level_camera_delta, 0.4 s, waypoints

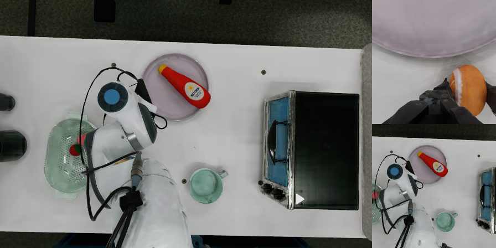R -164 914 85, -1 100 0, 37 1 -93, 35. Camera 935, 3 100 4, 100 -3 0

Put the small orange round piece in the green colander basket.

R500495500500500500465
